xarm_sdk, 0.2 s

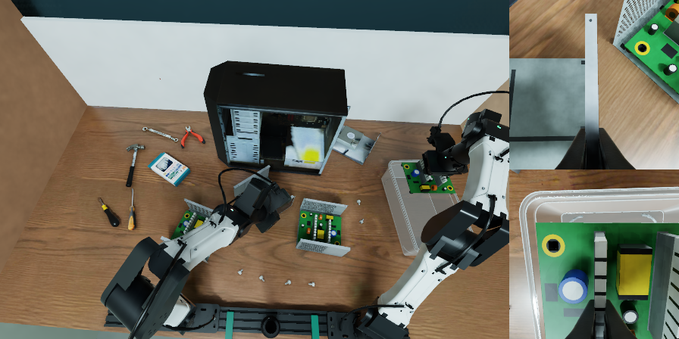R 431 -454 169, 21 2 -98, 5 -100 0, 6. L 307 12 91, 41 -47 -78, -78 -62 -3, 8. Camera 6 48 870, 50 3 -87, 6 -100 0
right.set_servo_cartesian([431.0, -454.5, 168.8, -179.7, -12.4, 2.8])
right.set_gripper_position(56)
left.set_servo_cartesian([306.9, 11.9, 91.0, -177.7, -38.8, -52.8])
left.set_gripper_position(74)

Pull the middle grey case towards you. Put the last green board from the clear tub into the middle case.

right.set_servo_cartesian([431.1, -454.4, 168.8, -179.7, -12.4, 2.8])
right.set_gripper_position(0)
left.set_servo_cartesian([304.0, 11.7, 103.7, -177.7, -41.5, -36.8])
left.set_gripper_position(23)
